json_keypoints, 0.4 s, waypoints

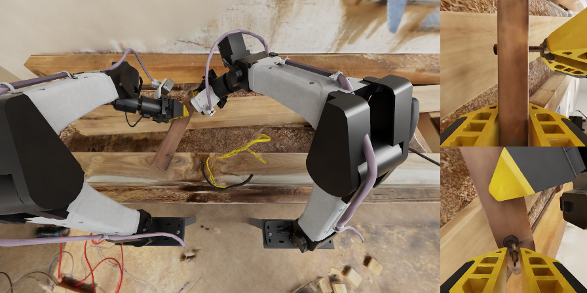R 411 89 149, 14 77 -63, 41 53 74, 11. L 361 140 124, 18 -78 -60, -19 -63 76, 21. Camera 58 7 553, 40 1 -92, 1 -100 -1
{"right": {"points": [394.7, -2.8, 224.0, 405.0, 81.0, 137.3, 417.8, 97.4, 160.2]}, "left": {"points": [339.4, 233.4, 196.2, 357.3, 127.1, 139.7, 365.1, 152.5, 108.9]}}

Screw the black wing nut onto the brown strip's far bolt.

{"right": {"points": [393.5, -1.1, 221.3, 406.6, 86.3, 139.5, 416.1, 96.2, 154.1]}, "left": {"points": [339.8, 233.4, 195.8, 359.4, 133.6, 131.4, 363.3, 146.2, 116.3]}}
